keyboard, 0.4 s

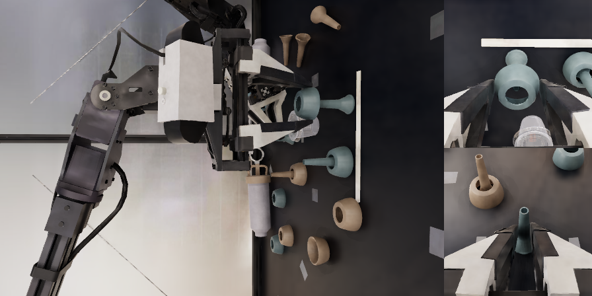R -513 168 16, 1 44 -90, -100 0 -1, 9. L -332 138 45, 0 100 1, 1 1 -100, 37. Camera 198, -99 14 -2, 14 99 0

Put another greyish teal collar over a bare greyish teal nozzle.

R> z23 L> f16 w1 x11
